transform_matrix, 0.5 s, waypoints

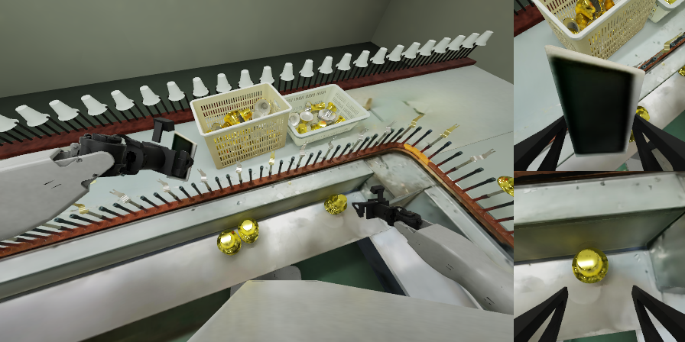R 429 -433 221, 63 12 -77, 17 -99 -1, 79. L 452 302 544, 55 -20 -81, -34 -94 0, 78. Base. Head 0 58. Camera 160 61 945, 53 0 -85, 0 -100 0
right matrix: 0.756 0.171 0.632 0.429 0.125 -0.985 0.117 -0.433 0.643 -0.009 -0.766 0.221; gripper: 0.079
left matrix: 0.763 -0.335 0.552 0.452 -0.271 -0.942 -0.197 0.302 0.586 0.001 -0.810 0.544; gripper: 0.078
base: 0.000 0.000 0.000
head: 0.000 1.014

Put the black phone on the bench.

right matrix: 0.757 0.171 0.631 0.429 0.126 -0.985 0.116 -0.433 0.642 -0.008 -0.767 0.221; gripper: 0.080
left matrix: 0.625 -0.613 0.483 0.379 -0.501 -0.790 -0.354 0.153 0.599 -0.021 -0.801 0.494; gripper: 0.060
